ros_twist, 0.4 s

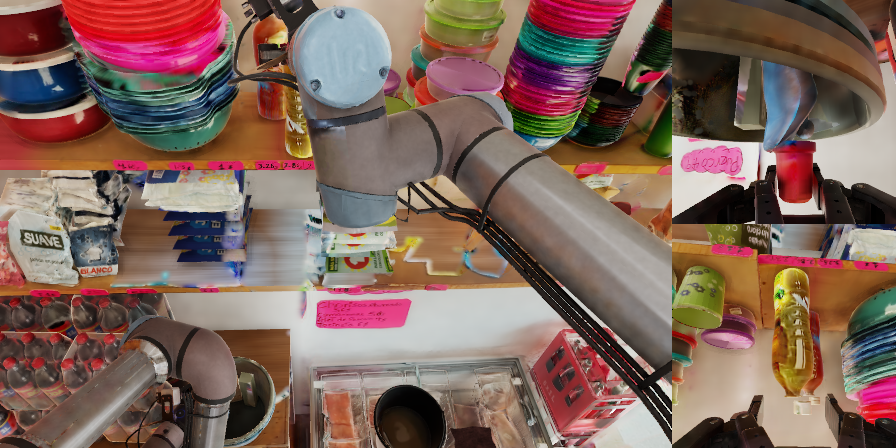R 505 -2 599, 92 8 -38, -9 100 0, 60. L 457 274 -344, 87 -37 -31, 39 92 0, 34. Camera -112 2 863, 71 -7 -70, -5 -100 5

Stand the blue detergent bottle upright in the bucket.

right_twist: {linear: {x: 0.000, y: 0.000, z: 0.000}, angular: {x: 0.00, y: 0.00, z: 0.00}}
right_gripper: {position: 0.060}
left_twist: {linear: {x: 0.028, y: 0.020, z: -0.034}, angular: {x: 0.00, y: 0.00, z: 0.00}}
left_gripper: {position: 0.000}
